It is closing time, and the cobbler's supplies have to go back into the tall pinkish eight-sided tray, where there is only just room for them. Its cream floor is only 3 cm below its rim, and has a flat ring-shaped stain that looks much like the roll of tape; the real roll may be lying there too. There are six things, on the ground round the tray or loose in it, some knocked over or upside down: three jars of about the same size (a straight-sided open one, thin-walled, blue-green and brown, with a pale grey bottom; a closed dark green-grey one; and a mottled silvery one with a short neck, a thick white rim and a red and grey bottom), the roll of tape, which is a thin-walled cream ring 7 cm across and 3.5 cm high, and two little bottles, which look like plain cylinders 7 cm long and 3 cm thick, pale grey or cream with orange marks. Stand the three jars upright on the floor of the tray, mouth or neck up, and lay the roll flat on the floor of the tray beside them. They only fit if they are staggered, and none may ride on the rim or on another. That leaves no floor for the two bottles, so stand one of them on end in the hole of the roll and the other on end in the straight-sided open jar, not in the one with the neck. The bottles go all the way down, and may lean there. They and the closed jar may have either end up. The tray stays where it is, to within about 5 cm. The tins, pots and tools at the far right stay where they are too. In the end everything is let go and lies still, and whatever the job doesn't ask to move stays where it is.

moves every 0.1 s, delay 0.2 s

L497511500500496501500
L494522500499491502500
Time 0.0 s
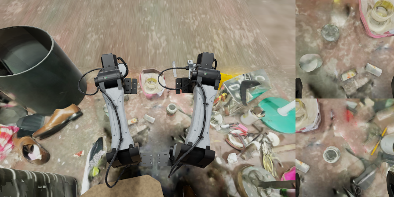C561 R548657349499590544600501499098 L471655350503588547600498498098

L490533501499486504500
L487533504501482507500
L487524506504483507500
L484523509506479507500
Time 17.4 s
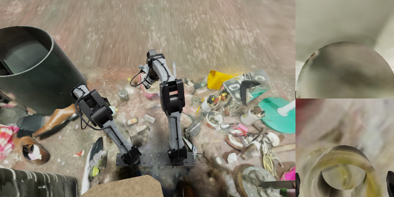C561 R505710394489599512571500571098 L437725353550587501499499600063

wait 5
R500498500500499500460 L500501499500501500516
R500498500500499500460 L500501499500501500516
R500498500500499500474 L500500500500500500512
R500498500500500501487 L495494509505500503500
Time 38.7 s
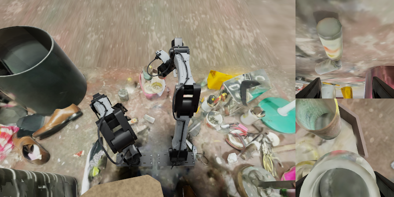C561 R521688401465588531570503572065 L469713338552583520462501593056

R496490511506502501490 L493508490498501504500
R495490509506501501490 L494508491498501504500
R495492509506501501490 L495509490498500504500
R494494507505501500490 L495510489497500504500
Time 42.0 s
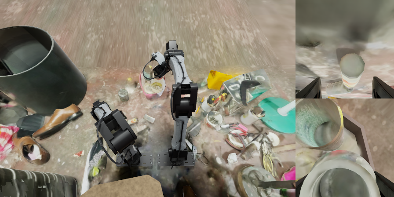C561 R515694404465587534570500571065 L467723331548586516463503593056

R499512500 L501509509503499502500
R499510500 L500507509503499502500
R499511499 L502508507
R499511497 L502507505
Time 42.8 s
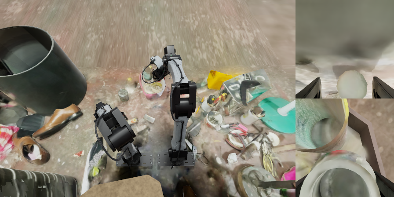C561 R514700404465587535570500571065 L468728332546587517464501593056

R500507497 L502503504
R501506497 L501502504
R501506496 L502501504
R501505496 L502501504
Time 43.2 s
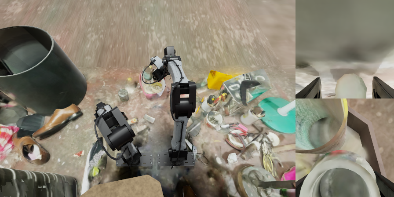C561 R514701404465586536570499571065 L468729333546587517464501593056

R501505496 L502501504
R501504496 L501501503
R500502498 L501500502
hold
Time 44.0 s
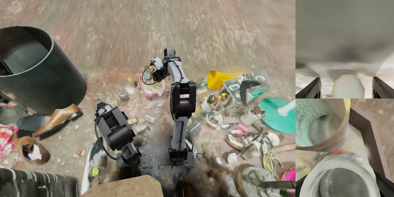C561 R514702404465587535571500571065 L469729334546587518463500593056

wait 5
R500501499500500500514 L500500500500500500460
R500501499500500500510 L500500500500500500460
R500501499500500500507 L500500500500500500478
R500503499 L500500500500500500487
R500506499 L500500500500500500487
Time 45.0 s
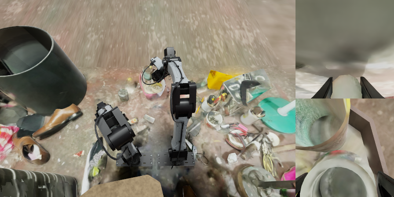C561 R514701404465586537571499571075 L469729334546587518463500593029

R500506498 L500500500500500500487
R502499498 L500488501499502501490
R503491497 L499475502499503503490
R505479496 L500464508500507509490
R506467495 L498458515501511515490
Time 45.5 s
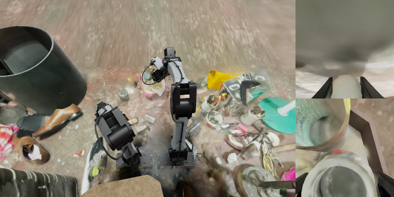C561 R514701403465586536571499571075 L469728333547587517464501593029

R510459495 L500460518500513519490
R512459492 L500466517499512520490
R515468486500498501500 L498470516499511521490
R517477482 L496471517501511522490
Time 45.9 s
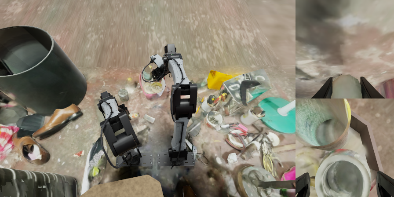C561 R515693402465586536571499571075 L471716341535593514480492598029

R517488475500496502495 L495471520503511523490
R516496470500495502495 L494470523505512524490
R513506463501493503495 L494469525506512524490
R510509464503492504500 L493468527507512524490
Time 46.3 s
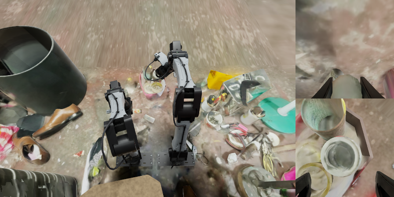C561 R521688395465586536571500571071 L474709347519597512498488599029

R505511464505492505500 L493468528508512524490
R502510467507492505500 L494470529508512524490
R499510469508492505495 L494471531508514524490
R498510470508491506495 L494472533509514524490
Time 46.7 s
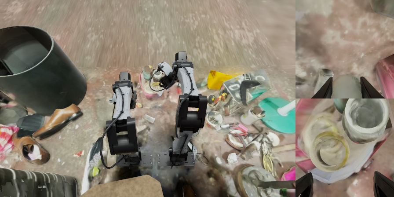C561 R523693380460586533567503574069 L477700354502598519515481597029

R497510470508491506500 L494471535510515524490
R495511470508492507500 L495469537511515524490
R493511469508492507500 L496467540511516523490
R492511469508492507500 L497465544512517523490
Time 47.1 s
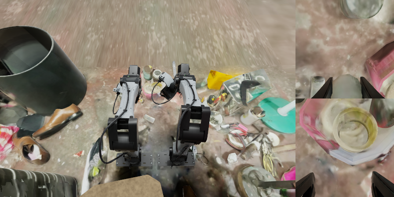C561 R523699368455582534563502578064 L480693362488596526535479591029

R492511470508492507500 L499464546513517523490
R491511470508492508500 L501463548514517522490
R493506481506494506500 L498470538512512517490
R493506482506494506500 L498469539512512516490
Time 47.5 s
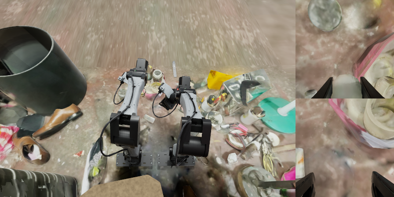C561 R520704355449578536559501581064 L483686372479590537555479581029

R492507481506494506500 L500467542512513517490
R493508480504495506500 L501469541511512515490
R492508479504495506500 L505467544512512515490
R493508480504495507500 L505467545511513516490
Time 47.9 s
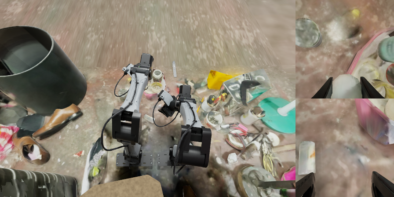C561 R518708348444575536555501583064 L486681381475585546567481571029

R493509479504495506500 L506467545511512515490
R492509480503495506500 L508467548510512515490
R492508482504495506500 L508468548508512515490
R492508482504496506500 L509469548507511515490
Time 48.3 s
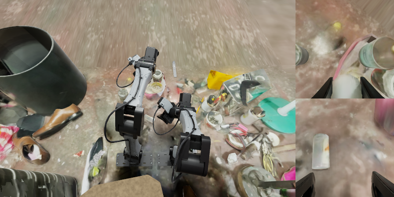C561 R517711341441572537553500585064 L490676391474580554578485561029

R494505488503497505500 L504476534506508512490
R495504491502497505500 L503483527504506512490
R496503494502497504500 L502486524503505511490
R495505492502497504500 L503485528503504510490
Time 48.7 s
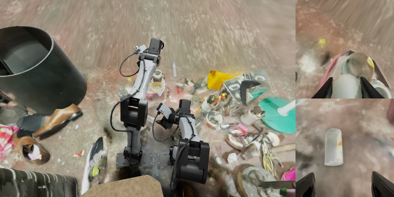C561 R515714336438569537551500586064 L495672402474577559585490551029

R495504492501497504500 L503487526503504509490
R496503494501498504500 L501488521503503509490
R496502496501498504500 L499492515504502508490
R496503496501498504500 L497494513505501507490
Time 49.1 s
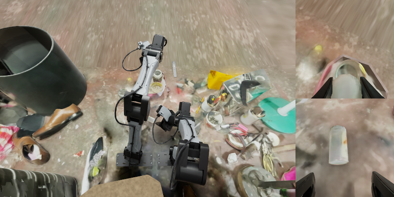C561 R514716334436568537550500586064 L498671408473576559589495546029

R496502497501498503500 L497495513505501507490
R496502497501498503500 L497498514506501506490
R496502497501498503500 L498499515506501506490
R496502497500498504500 L498499515506501505490
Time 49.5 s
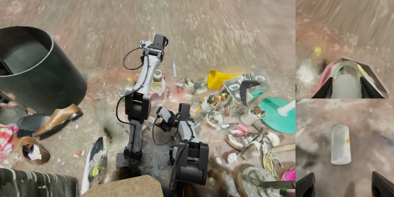C561 R514718333436567538550499587064 L498672409473575560590498544029

R496500498500498503500 L497493514507500505490
R497499499500498503500 L496491514507500504490
R497500498499498503500 L496491512507499504490
R497500498499498503500 L496491512506499504490
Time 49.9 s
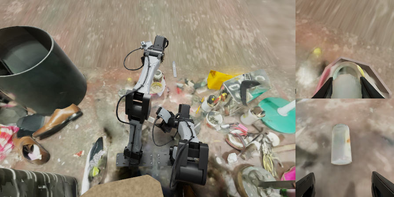C561 R514718333436566538550498587064 L499674410473575560591499542029

R497500497499498503500 L496491511506499503490
R498500498 L496492510505499503490
R498500499 L498493508504499502490
R499500499 L498496505503499501490
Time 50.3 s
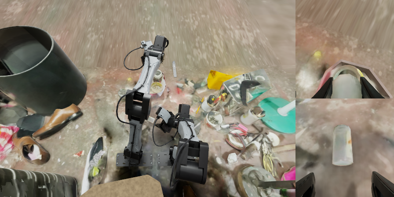C561 R513718333434565537549499587064 L498673411471573562591500542029

L499496503
L500495501
L500496500
L500497499
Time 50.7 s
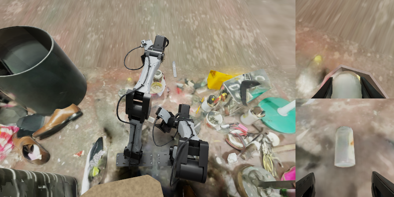C561 R512718332433565536548500588064 L498673413470571564590500543029

L500497499
L500498499
L500498499
L500498499
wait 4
R498502502 L499504502
R496505503 L498509504
R494509505 L498515506
R492513505 L498521506
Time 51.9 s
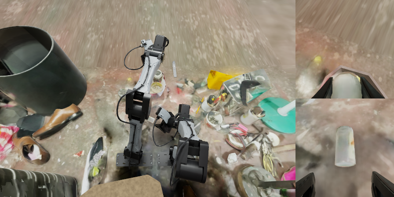C561 R512718333433564537548500588064 L498672413470570564590500543029

R492515505500502499500 L498527505
R492515507501503499500 L498528504
R493514510501503498500 L498526504
R493514511502503498500 L497525503
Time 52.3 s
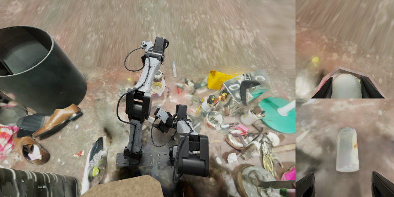C561 R509722333432564535547502588064 L498677414470570564590500543029

R494513512502504498500 L497524503
R495512510503504498500 L497523503
R497508509503504498500 L497516502
R498506509503503498500 L498514502
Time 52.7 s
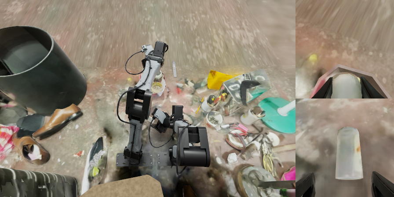C561 R506726334432565534547503588064 L498684414470571564590500543029

R499505508502503499500 L498513501
R499506505 L497514501
R499506504 L497513500
R498505503 L497512500
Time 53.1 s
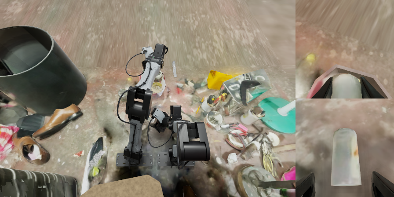C561 R506727336432564536549502587064 L499687415470570564590500543029

R499506502 L497514499
R499506502 L497516499
R500505502 L497514498
R500504501 L497509499
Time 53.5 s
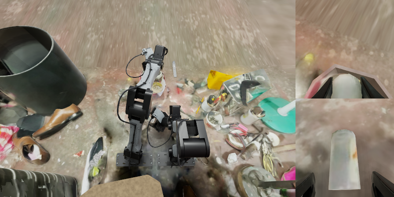C561 R505728337432564537549502587064 L499689415470570564590499543029

R500503501 L497507499
R501504500 L497507499
R501504500 L497507499
R501503500 L497507499
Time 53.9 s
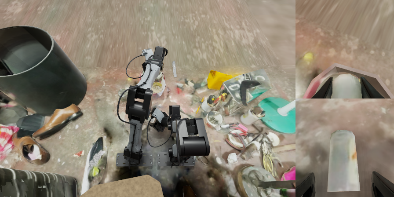C561 R505728337433564537549501587064 L499690415470570565590499543029

R500502501 L497506499
L498504499
hold
hold
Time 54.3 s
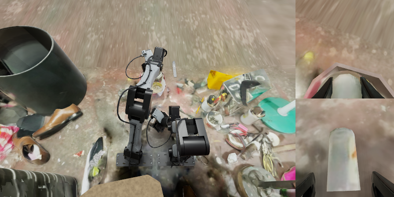C561 R505729337434565538550500587064 L498692415470571564590500543029

hold
hold
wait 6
R500500499500499500460 L500500499500500500514
R500500499500499500460 L500500499500500500508
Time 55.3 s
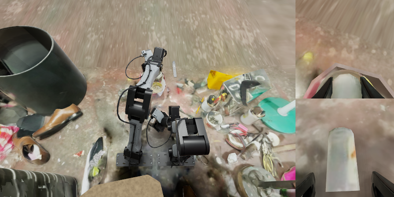C561 R505729337434565538550500587064 L498692415470571564591499542029

R500500499500499500472 L500499499500500500505
R500500499500500500485 L500504499
R500500499500500500486 L499503500
R500500499500500500486 L499503500
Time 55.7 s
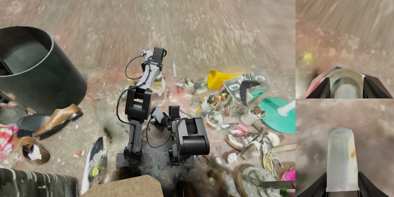C561 R505729337434565538550500587032 L498691415471570565591499542036

L500503500
R500487499500499499490 L500489496499501501500
R500475499499499498490 L501476491
R500461504501497495490 L496471483498504501509
R500455511503495492490 L490467477500506500509
R501463508501496491490 L488467477501507500506
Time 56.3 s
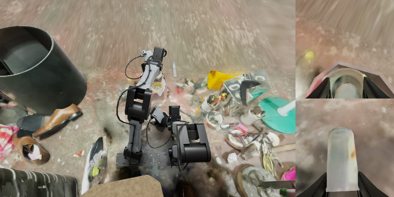C561 R505723337434565538549499587032 L498690413471572563591501541039

R503473505499495488490 L480479473501509500519
R504478505498495486490 L478492473500512500518
R505476510499494485490 L476502470499515500509
R505480510500495488490 L485496483502514500500
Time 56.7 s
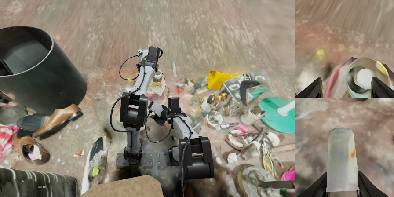C561 R504712341438570536543493590032 L490685403475573563594501535062

R506484510499495487490 L488493488504516499514
R506486509498494485490 L488494488505519499514
R505481514499492483490 L482500481504521499507
R505483512501494487490 L487496489505516500500
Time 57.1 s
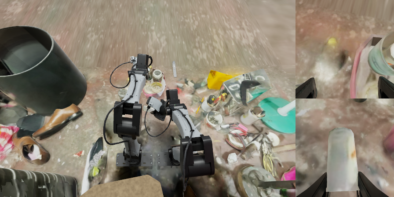C561 R505706344445577531537489592032 L482689394484576563597501523075

R507485511500494486490 L490495491505518500511
R508487510499493484490 L490497491506521500511
R507484514499493483490 L487502485504522500507
R507481517500492482490 L481503482504523500505
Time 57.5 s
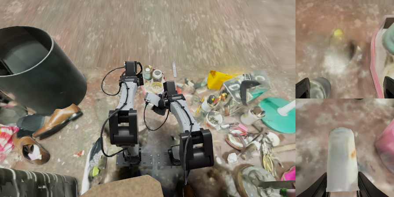C561 R506701348453584526528486595032 L475692387494577563600500509086

R508482515499492480490 L484502484505526500505
R509485512498492482490 L489501487505525500500
R510485512498492481490 L489503486505526501500
R511486512498492479490 L489505484504528501500
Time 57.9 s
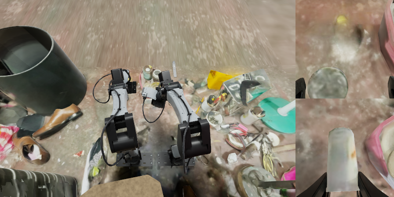C561 R506695355464591523517482597032 L464698379505579562600499494090

R509487511498493481490 L491505485503526501500
R510486512498492479490 L491510482502527500500
R513484513498491477490 L491516481500529500500
R513482518499489474490 L494517486500526499500
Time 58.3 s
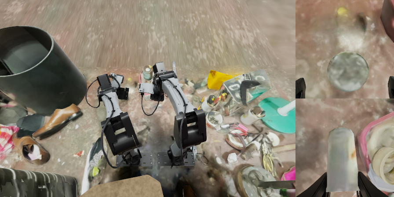C561 R507692359479596518506483598032 L457699373516577562597501474090

R513482518499489473490 L499513493501523499500
R515484517499489472490 L507501502503518499500
R516485516499489471490 L508494506504512499500
R517486516500488471490 L507492506504508498500
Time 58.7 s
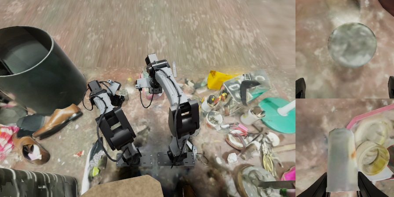C561 R508687368498598518490482598032 L453707368527579555590499456090

R517486516500488470490 L505493506503505498500
R517486517501488470490 L504493506503504498500
R517487519501488470490 L503493506502503497500
R517489520502488470490 L503494505502502498500
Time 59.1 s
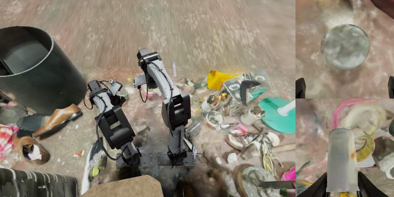C561 R509684374520596519475486596032 L454706368529578555588501452090

R517490521502487470490 L503498503
R515492514502491477490 L502500501
R514494514502492480490
R512496513503492482490
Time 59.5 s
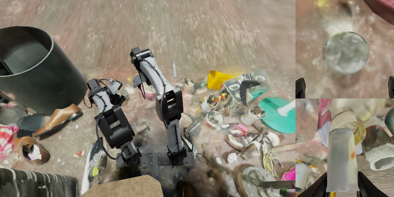C561 R511683381539589524461493592032 L454704369532577556587500450090

R510498515503492483490
R507498512503494486490
R506502509502496489490
R506505506502497490490
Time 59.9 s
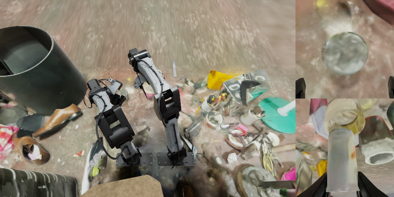C561 R513683384547583528454496589032 L455704369532577555587500450090

R506508505502497491490
R505508505502497491490
R504504506503497492490
R504498506504498493490
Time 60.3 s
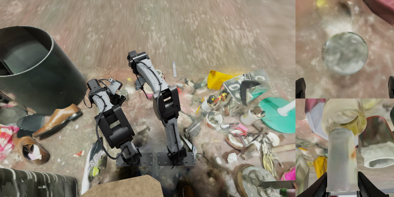C561 R513687384551581529452499588032 L455704369532577555587500450090

R504496505503498494490
R504494504503499495490
R505494503502499495490
R505494502502499495490
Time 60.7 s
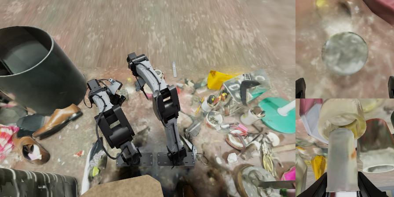C561 R513688385552580531450499587032 L455704369532577555587500450090

R505494501502499495490
R504495501501499496490
R503496500
R502496500
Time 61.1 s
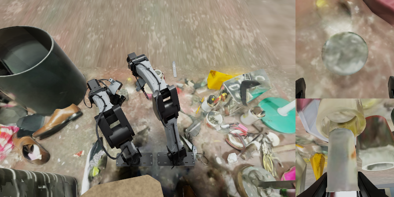C561 R514687386554578532450499586032 L455704369532577555587500450090

R501497499
R500498499
R500498499
R500498499
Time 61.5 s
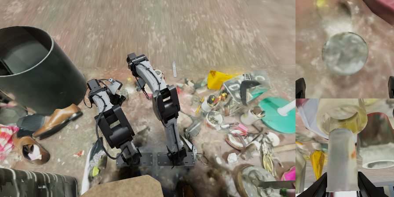C561 R514687386555577533449500586032 L454704369532577556587500450090

R500498499
R500498499
R500498499
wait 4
R500504501 L502505504
R500509501 L504510508
R500515501 L506515512
R500519502 L508519514
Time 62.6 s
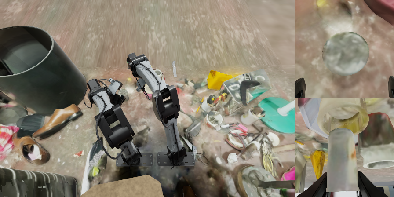C561 R514687386555577532449500586032 L454705370532577556587500451090

R499520503 L509521514
R499518504 L508521512
R498514504 L507518507
R499512504 L506516505
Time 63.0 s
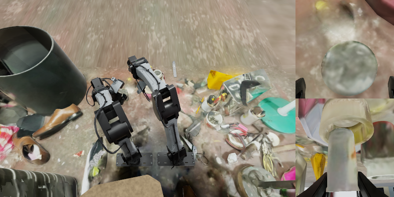C561 R515693385556577531449502586032 L457710375532577556586501450090

R499512504 L506514504
R499513502 L506514503
R500511502 L506514502
R499511502 L506514501
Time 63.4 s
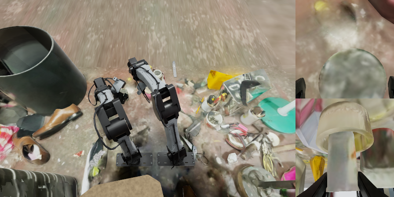C561 R515695385556577532449501586032 L458713378531576556587501450090

R499512502 L506514500
R500513502 L506513499
R500510502 L505511498
R499507502 L505509497
